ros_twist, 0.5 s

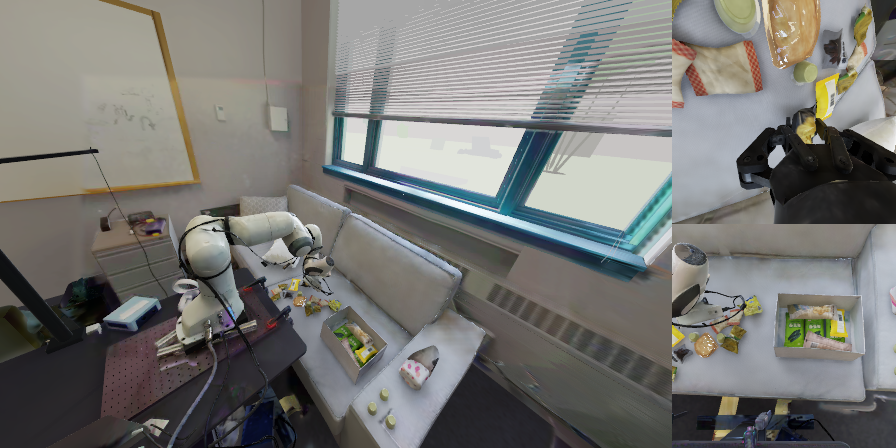R 543 208 48, -13 52 -85, -43 74 52, 44. Camera -73 -677 1075, 62 64 -45, 74 -67 6

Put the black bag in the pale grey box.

twist: {linear: {x: -0.001, y: 0.000, z: 0.000}, angular: {x: 0.00, y: 0.00, z: 0.00}}
gripper: {position: 0.044}
